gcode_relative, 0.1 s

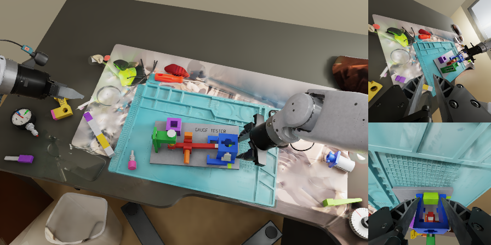R 428 -61 34, -3 48 -88, -100 -8 0, 45. L 446 373 167, 27 -65 -71, -41 -75 52, 19. Camera 83 40 790, 47 7 -88, 16 -99 0

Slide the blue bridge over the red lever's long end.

T1 G91 G1 X-0.2 Y1.7 Z0.0 A0.0 B0.0 C0.0 S44.7
T2 G91 G1 X0.0 Y0.0 Z0.0 A0.0 B0.0 C0.0 S18.9
